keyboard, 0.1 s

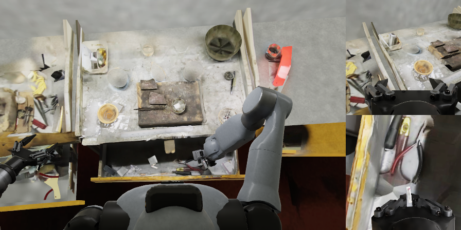R 183 1360 241, 0 100 1, -27 0 96, 11. L -455 916 238, 29 60 75, 94 -2 -35, 90. Camera 1150, 0 94 34, 100 0 0

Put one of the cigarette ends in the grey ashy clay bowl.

R> r1 x11
